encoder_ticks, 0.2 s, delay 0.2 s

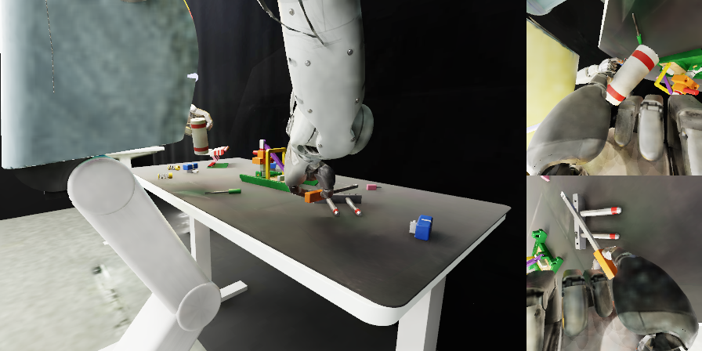R joints 73 -87 -27 105 141 -31 -17, 325 -320 45, 75 5 -66, 5 -100 -2, 12, tips -33 -86 198, -30 -102 197, -18 -75 101, 2 -78 93, 20 -85 82. L joints 64 -85 -18 130 -95 -28 5, 253 95 175, -5 -77 -63, 98 -16 13, 41, tips -49 76 197, -50 128 199, -21 77 100, 0 79 94, 18 86 83. Camera -139 -683 200, 63 75 -19, 77 -64 0
2879,1056,1739,3245,3654,1697,1850,12,-33,-86,198,-30,-102,197,-18,-75,101,2,-78,93,20,-85,82,2776,1077,1838,3532,964,1727,2106,41,-49,76,197,-50,128,199,-21,77,100,0,79,94,18,86,83

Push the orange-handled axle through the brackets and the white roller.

2873,1055,1733,3284,3652,1730,1866,0,-33,-86,198,-30,-102,197,-18,-75,101,2,-78,94,20,-85,82,2796,1092,1854,3537,943,1762,2088,0,-49,76,197,-50,128,199,-21,77,100,0,79,94,18,86,83
